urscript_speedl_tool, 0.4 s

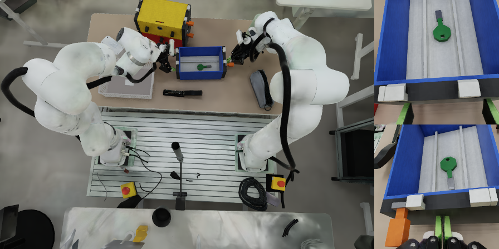R 222 1085 599, -75 63 -17, -1 25 97, 1. L -69 1094 592, 66 75 1, 2 0 -100, 82. Camera 1164, 0 98 22, 100 0 0

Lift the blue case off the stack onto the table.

speedl(in_tool([-0.028, 0.007, 0.003, 0.00, 0.00, 0.00]), a=5) # right
rq_move(254) # right
speedl(in_tool([-0.028, 0.001, 0.008, 0.00, 0.00, 0.00]), a=5) # left
rq_move(0) # left
